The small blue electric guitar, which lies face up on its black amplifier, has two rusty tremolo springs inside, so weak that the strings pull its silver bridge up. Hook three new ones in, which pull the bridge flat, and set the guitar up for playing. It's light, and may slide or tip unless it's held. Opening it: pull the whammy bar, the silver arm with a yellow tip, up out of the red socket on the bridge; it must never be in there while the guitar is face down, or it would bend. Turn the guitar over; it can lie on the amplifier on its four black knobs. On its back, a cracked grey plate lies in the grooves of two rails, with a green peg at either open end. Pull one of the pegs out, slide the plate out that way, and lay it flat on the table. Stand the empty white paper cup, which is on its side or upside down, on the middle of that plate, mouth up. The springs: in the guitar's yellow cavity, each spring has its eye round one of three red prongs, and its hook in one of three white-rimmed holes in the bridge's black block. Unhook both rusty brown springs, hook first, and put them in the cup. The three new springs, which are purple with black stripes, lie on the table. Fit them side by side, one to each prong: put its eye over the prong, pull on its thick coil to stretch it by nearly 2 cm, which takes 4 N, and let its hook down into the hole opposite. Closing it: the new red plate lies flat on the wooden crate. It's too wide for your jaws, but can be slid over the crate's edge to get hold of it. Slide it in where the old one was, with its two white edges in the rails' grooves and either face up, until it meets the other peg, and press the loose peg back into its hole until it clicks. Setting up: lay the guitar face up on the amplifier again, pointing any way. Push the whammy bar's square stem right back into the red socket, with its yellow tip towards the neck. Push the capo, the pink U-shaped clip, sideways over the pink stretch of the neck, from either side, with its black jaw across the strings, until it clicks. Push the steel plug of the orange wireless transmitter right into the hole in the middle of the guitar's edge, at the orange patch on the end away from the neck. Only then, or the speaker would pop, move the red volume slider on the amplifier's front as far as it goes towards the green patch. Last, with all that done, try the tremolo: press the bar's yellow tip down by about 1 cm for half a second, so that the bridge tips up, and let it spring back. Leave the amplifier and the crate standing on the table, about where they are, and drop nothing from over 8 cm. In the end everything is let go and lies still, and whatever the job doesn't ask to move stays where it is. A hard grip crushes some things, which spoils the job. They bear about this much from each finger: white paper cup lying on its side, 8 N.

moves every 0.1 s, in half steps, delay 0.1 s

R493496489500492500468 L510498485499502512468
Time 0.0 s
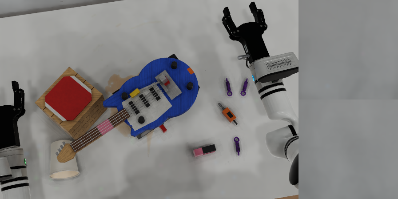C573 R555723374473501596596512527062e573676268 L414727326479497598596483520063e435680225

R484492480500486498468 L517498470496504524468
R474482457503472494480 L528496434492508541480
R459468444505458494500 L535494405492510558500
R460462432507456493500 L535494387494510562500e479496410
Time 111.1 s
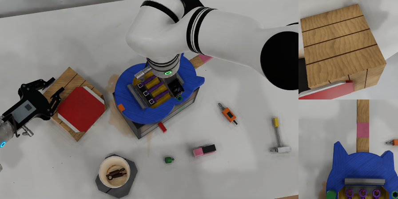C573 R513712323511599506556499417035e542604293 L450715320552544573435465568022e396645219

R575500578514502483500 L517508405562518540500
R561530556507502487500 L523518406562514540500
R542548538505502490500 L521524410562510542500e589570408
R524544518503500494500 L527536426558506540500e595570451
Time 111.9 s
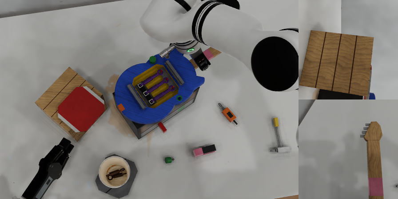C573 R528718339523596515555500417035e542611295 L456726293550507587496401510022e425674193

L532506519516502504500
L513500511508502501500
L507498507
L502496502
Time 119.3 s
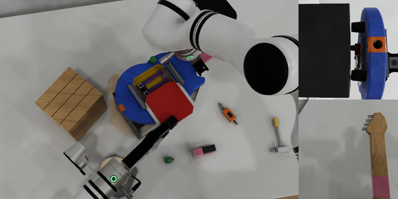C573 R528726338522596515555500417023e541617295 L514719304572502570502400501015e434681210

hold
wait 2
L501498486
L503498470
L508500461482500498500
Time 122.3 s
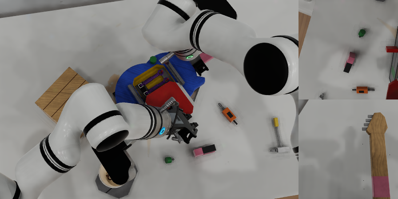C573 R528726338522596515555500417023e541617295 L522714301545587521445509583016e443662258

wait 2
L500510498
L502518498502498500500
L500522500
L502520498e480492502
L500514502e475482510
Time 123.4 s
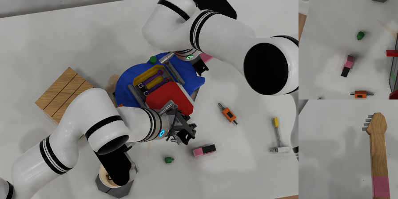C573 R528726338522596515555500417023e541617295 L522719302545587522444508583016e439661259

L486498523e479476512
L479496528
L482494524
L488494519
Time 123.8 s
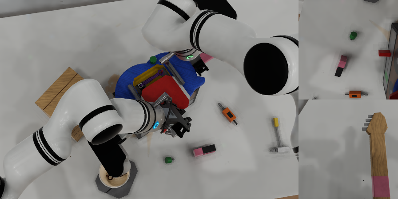C573 R528726338522596515555500417023e541617295 L519719306545587522444508583016e437658260

L490494519
L488498519
L488500519e487486505
L486502519e489486505
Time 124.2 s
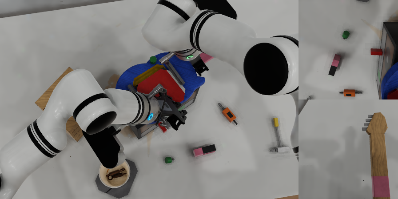C573 R528726338522596515555500417023e541617295 L517719309545587522444508583016e436656261

L484502523
L484504521
L489502511
L491502505
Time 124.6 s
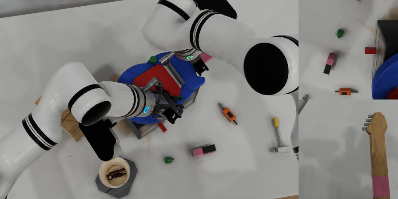C573 R528726338522596515555500417023e541617295 L515719312546586522445508583015e435654262

L492502503
L494502501
L496502502
L496502502
L496502502
L496502502
L498502500
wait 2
R500500502500500500514
R500500502500500500514
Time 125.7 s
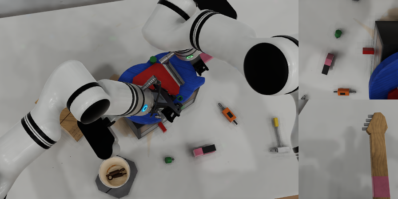C573 R528726338522596515555500417023e541617295 L515719313545586522444508583015e435654262

R500500500500500500512
R494500499
R492500501
R492500501
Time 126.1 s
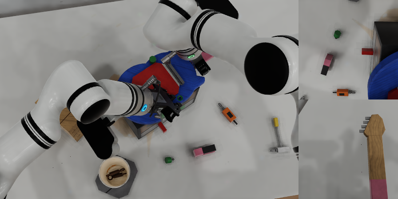C573 R529726339523596515555499417035e541617295 L514719313545587522444508583015e435654262

R492500499
R494484499 L505488494
R496468500 L507476489
R506452503501496506500 L492450483504508496500
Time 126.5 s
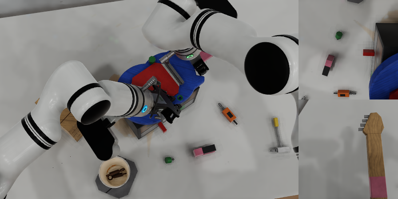C573 R528724338522596515555500417035e543615295 L514718312544587522444508582016e434654262

R514442501501490510500 L474432477507514493500
R520444498504484524500 L451464447509518493500
R523450492504478539500 L440498418511522493500
R529464475502482544500 L458550414509522493500
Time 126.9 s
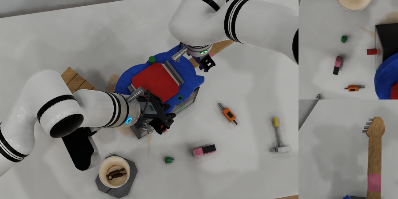C573 R528715337506598517564509424035e555602295 L509710302551584520456506589016e425654257

R527474466504488545500 L481582428511520493500
R518486456508492545500 L513596445509518491500
R510494457511496547500 L536600461507514491500
R504500454516498546500 L550584487503512490500
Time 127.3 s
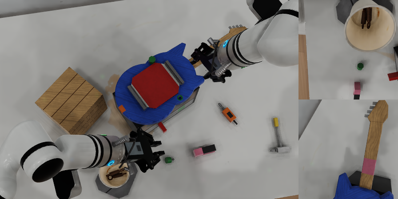C573 R528711329471593521565535433035e581594292 L507728288556581517472500596016e418664242

R502502456518504542500 L558566506503514492500e541520512
R489502453522502540500 L547538515503510494500e532508521
R470496457530502541500e508564525 L533514513503506494500
R483516446527508535500 L517502510
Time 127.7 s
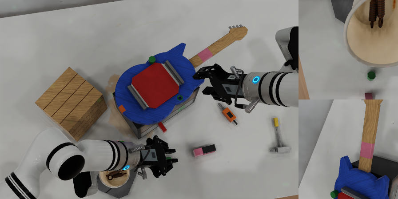C573 R527710321444575535550565443035e588598290 L515741287560579513480500598016e425669241

R502536438521512530500 L510496505
R494538437521510530500 L506494503
R490540439523510528500 L504494502
R479538444527510529500 L504494504
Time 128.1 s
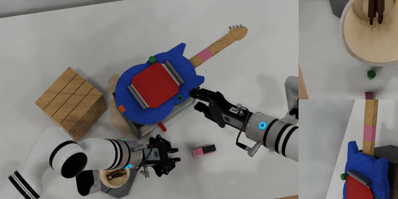C573 R525714312432550553530586458035e595627291 L516741287561578512481500598016e426669242

R473538449530508527500 L504496504
R462534458534506525500 L502496504
R455530467536506526500 L502498502
R454524473530506523500
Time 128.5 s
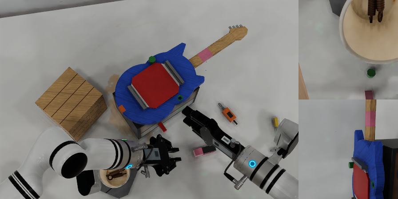C573 R519719306428520566511598482035e596658277 L516741288561578513480499598016e426669242

R458518480526504519500 Le495492508
R469512487519502510500 Le495492508
R479510490510500505500 L496500502
R489506493
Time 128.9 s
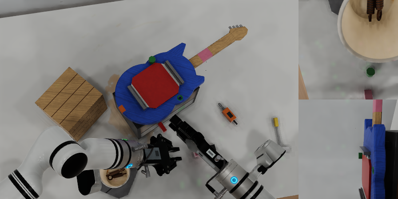C573 R513721303429501570500600499035e588674265 L516741288562578513481499598016e425668243

R496504496
R498504498
R500504498
R500506498
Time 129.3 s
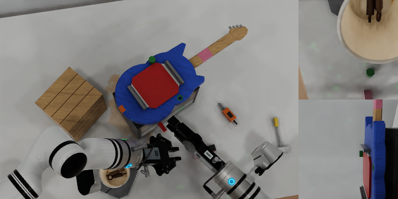C573 R512721303429499570498600500035e586676263 L516741288562578513480499598016e425668243

R498506498
R498504498
hold
hold
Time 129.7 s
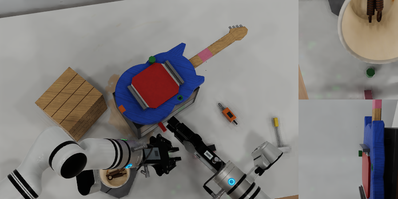C573 R512722303429500570499600499035e586675263 L516741288562578513480499598016e425668242

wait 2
R493500507502498498500 L496512500500500500509
R486502517502496498500 L490524499500500500509
R479500526 L482542496498500500505
R471498527502496498500 L480550494
R474498522 L482550494
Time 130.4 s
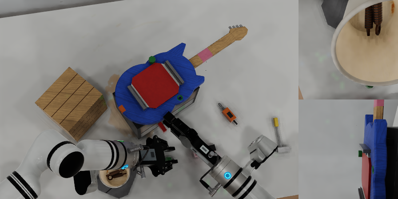C573 R509722306427500569500600500035e585675265 L513747288562578513482499598024e425669241

R482498516 L486544495
R491500507 L494536495
R496498502 L500530496
L504520496e507500509
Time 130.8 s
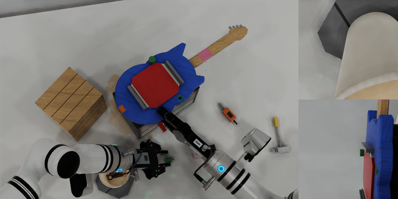C573 R506722309427500568500600501035e583674267 L510755288561578513481499598024e427671239

L504512496e503496510
L500504504
hold
hold
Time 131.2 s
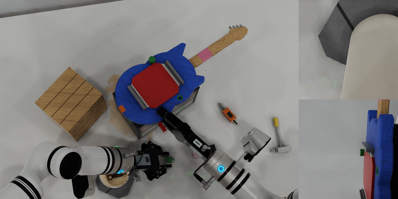C573 R506722309427500568500600501035e583674267 L511758287562578512481500598024e427671240

hold
hold
R500500500500500500465 L500500500500500502477
R500500500500500500465 L500500500500500502477
R500500500500500500478 L502498500500502500488
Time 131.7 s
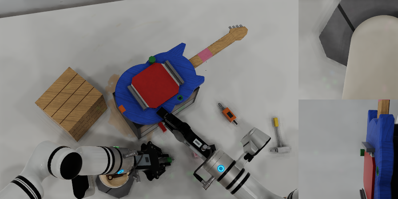C573 R506722309427500568500600501020e583674267 L511758287561578512480500598014e427671240

R500500500500500500483 L500500500500500500488
R500500500500500500483 L500500502498498500488
R500500500500500500483
L500486500
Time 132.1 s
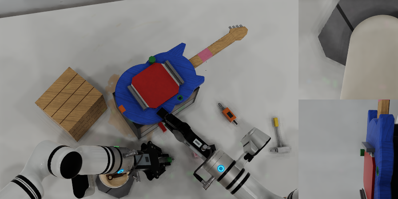C573 R506722309427500568500600501018e583674267 L511758287561578512481500598014e427671240

L502472500
L496456502510508505490
L492444499517514510490
L488424499532530517490
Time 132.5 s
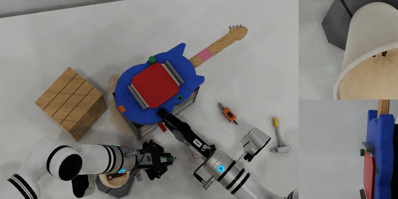C573 R506722309427500568500600501018e583674267 L512750287561578513483497599014e424668242

L482408500546542525490
L477398514550550527490
L470398521547552531490
L464396537545552533490
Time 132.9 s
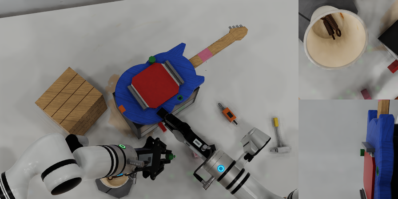C573 R506722309427500568500600501018e583674267 L510731287553582520517467593014e417657248

L464398543541556532490
L469404553543560534490
L476408560544562538490
L501430568546566543490e551392559
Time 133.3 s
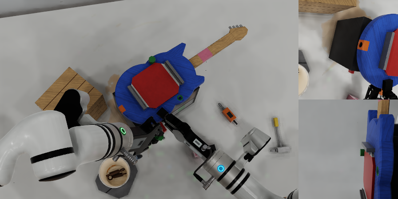C573 R506722309427500568500600501018e583674267 L504711295543587526562451562014e418637261

L521450576546570545490
L543478571540574546490
L556502564536574548490
L560522544528570545490
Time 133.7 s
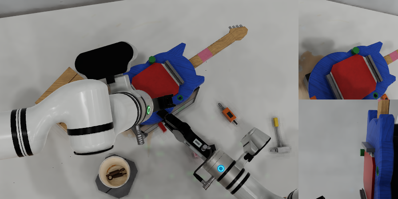C573 R506722309427500568500600501018e583674267 L508704310528589535595468504014e432621271

L555532531524566543490
L539534516517548532490
L527530507510530521490
L512526503505514511490
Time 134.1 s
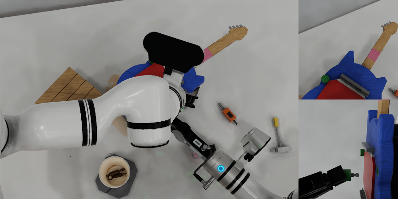C573 R506722309427500568500600501018e583674267 L516710316519590539592497461014e450620275

L508520501
L502512500
L498504500
hold
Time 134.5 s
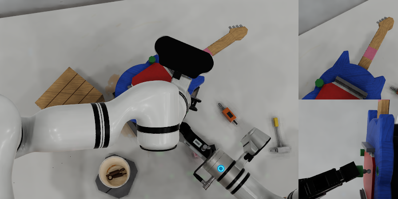C573 R506722309427500568500600501018e583674267 L517713317518590540591501457014e453621275

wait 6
L500504502
L500506502498500500490
L502508498
L502508496
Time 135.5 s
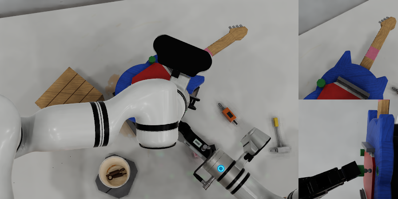C573 R506722309427500568500600501018e583674267 L517713317518590539591500458014e453622275

L502508496
L502508498
L504510498
L504510498
